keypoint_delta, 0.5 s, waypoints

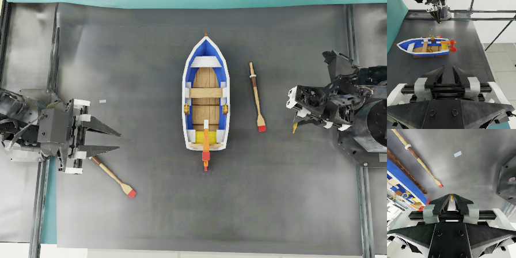R 242 739 153, -31 94 -15, 91 24 -34, 7. L -196 639 90, 85 53 -4, -5 0 -100, 22. Camera 816, -3 98 18, 100 3 0

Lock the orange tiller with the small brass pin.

R482499468437455494418467516 L500500500500500496500500504
